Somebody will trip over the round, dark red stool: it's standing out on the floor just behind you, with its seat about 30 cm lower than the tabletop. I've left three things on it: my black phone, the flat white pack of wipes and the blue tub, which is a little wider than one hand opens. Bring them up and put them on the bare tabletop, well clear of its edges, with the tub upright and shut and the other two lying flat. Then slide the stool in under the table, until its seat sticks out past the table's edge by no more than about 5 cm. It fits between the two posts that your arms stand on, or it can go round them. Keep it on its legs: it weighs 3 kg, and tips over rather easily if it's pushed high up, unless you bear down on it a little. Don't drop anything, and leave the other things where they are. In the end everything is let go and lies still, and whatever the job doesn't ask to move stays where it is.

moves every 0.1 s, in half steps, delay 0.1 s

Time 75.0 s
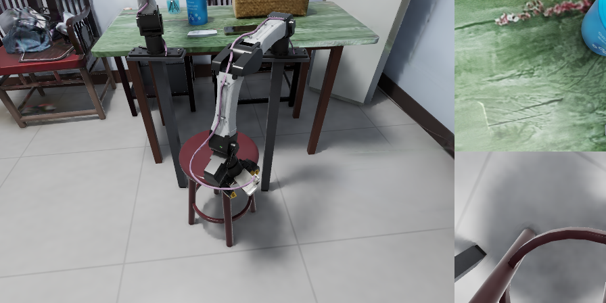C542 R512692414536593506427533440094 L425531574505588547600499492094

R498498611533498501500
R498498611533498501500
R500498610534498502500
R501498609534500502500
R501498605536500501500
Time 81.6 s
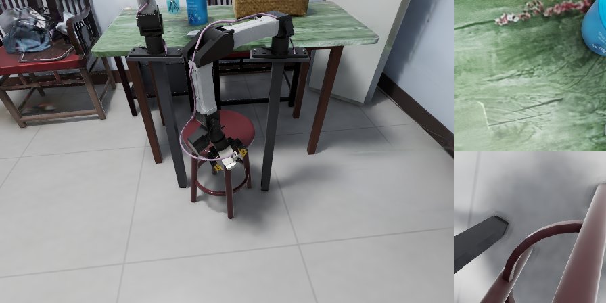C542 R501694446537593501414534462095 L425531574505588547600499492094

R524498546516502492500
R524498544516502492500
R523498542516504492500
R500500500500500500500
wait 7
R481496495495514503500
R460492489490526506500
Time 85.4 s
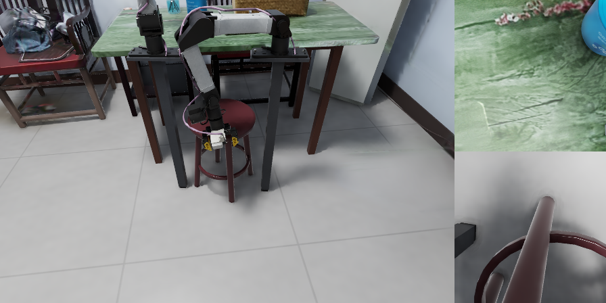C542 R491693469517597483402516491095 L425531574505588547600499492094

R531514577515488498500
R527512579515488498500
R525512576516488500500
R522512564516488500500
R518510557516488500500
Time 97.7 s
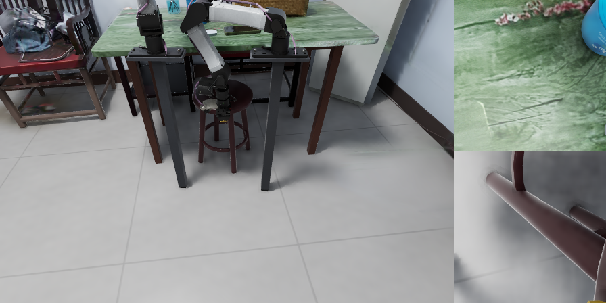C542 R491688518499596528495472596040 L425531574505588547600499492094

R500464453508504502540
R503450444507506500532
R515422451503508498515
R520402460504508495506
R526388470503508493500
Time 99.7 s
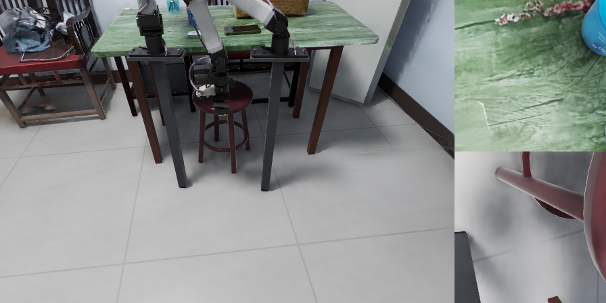C542 R491662504498595533497467594093 L425531574505588547600499492094

hold
hold
hold
hold
hold
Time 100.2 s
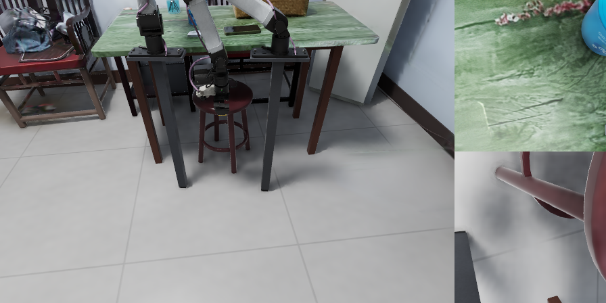C542 R491662504498595533497467594093 L425531574505588547600499492094

hold
hold
hold
hold
hold
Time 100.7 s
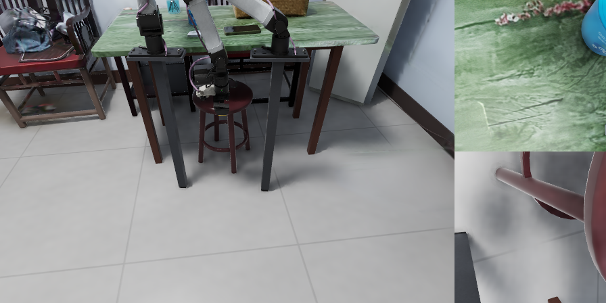C542 R491662504498595533497467594093 L425531574505588547600499492094

done
